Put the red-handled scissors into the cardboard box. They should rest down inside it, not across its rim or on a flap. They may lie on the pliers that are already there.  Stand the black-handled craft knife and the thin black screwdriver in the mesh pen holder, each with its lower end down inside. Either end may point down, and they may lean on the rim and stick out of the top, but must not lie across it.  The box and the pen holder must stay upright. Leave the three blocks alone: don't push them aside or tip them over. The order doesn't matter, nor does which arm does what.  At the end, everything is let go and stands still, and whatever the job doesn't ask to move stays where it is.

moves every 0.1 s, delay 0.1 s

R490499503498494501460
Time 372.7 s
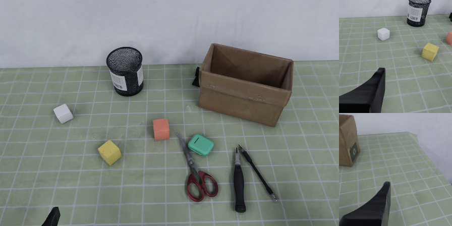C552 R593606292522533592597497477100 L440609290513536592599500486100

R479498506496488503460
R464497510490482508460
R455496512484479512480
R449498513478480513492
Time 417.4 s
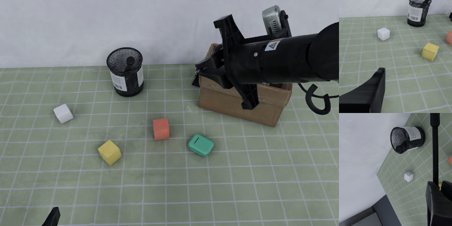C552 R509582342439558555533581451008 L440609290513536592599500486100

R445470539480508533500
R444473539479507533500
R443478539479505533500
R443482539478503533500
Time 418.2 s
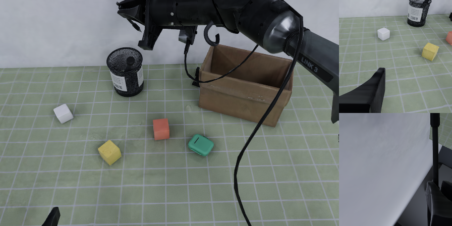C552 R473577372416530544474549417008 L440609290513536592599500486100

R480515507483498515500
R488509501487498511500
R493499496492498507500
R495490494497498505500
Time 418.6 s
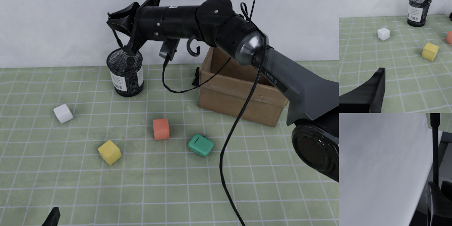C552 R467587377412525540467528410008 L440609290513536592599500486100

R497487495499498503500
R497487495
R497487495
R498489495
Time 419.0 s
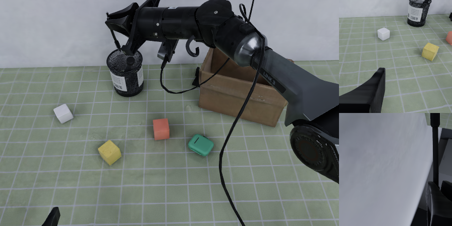C552 R466586376411524539467526409008 L440609290513536592599500486100

R498490496
R498491496
R498491495
R498490495
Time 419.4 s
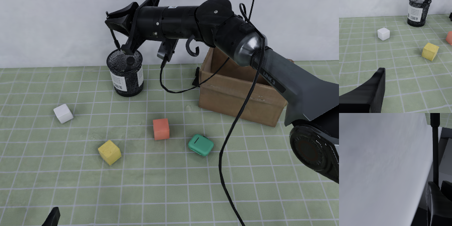C552 R466586376411524539467525409008 L440609290513536592599500486100

R498491495
R498491495
R498491495
R498491495
R498491495
R498491496
R499491497
R499492498
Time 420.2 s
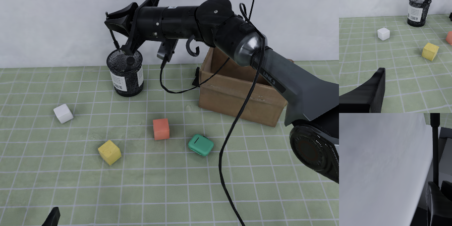C552 R466586376411524538468525409008 L440609290513536592599500486100

R499493498
R499493498
R500493499
R500494499
R500494499
R500494499
R500494499
R503507505498502501500
R506520511494505502500
R510534519490508503500
R514545527488511503500
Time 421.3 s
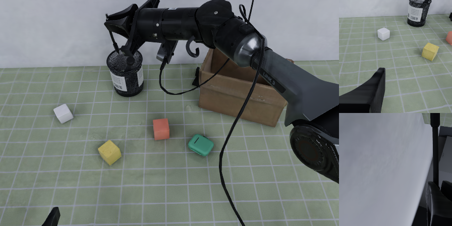C552 R466588376411524538467521408008 L440609290513536592599500486100

R517549532487513503500
R518548532487513504500
R515538527489511504500
R513528522492510503500
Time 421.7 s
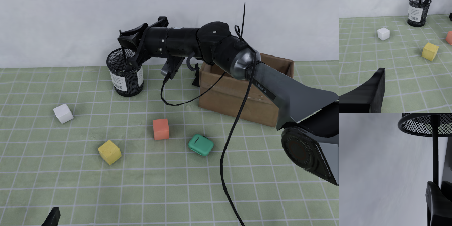C552 R470604383415528544457507410008 L440609290513536592599500486100

R509515517495508503500
R507507513497506502500
R506501510499504502500
R505499508500503501500
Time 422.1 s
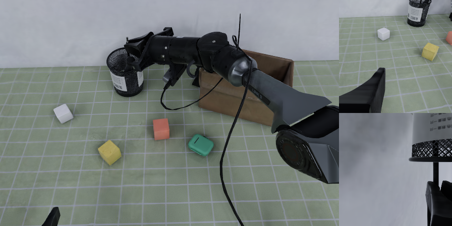C552 R471610387417530547451500413008 L440609290513536592599500486100

R505500507501503501518
R505500506501503501518
R505501506500502500510
R505501505
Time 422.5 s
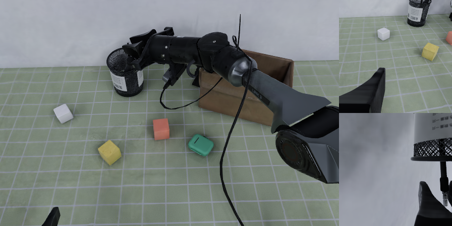C552 R472610387417529547451500413025 L440609290513536592599500486100

R505500505
R504501505
R504500505
R504500505
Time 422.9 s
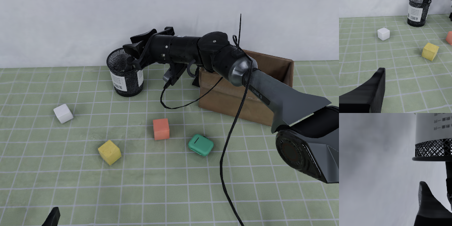C552 R472610387417529548450500413025 L440609290513536592599500486100

R504501504
R504502504
R504502504
R504502504
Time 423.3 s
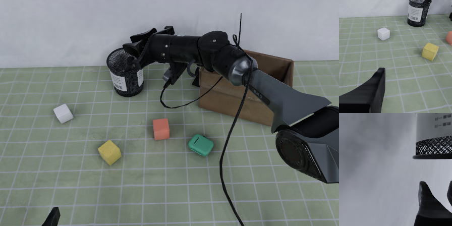C552 R472610388417529548450500413025 L440609290513536592599500486100

R504502504
R504502504
R504502504
R504502504
R503502504
R502502503
R501501502
hold
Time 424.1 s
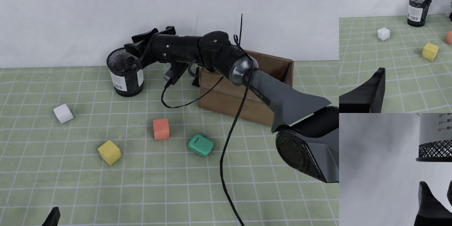C552 R473610388417529548450500414025 L440609290513536592599500486100

hold
hold
R506491497
R510483493
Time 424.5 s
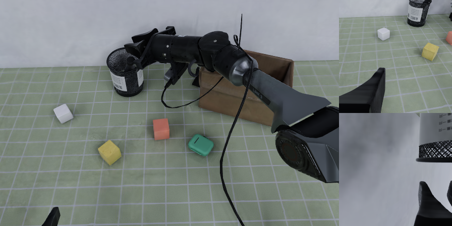C552 R473610388417530548450500414025 L440609290513536592599500486100

R516462490499500500500
R519442489500501500500
R522448486497503499500
R523463483495503498500
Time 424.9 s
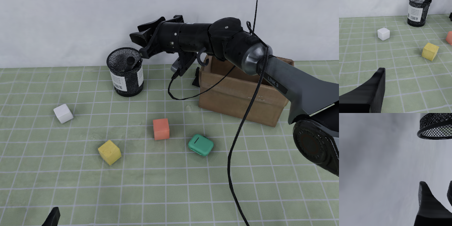C552 R478599387419530550447500415025 L440609290513536592599500486100

R522493481494503497500
R522514482494502497500
R520514485495502497500
R518504488497502499500
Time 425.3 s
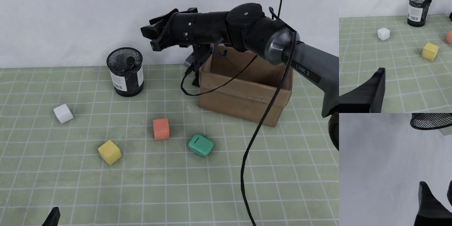C552 R485594382421535550445496416025 L440609290513536592599500486100

R512495493
R506492496
R502495499
R501497499
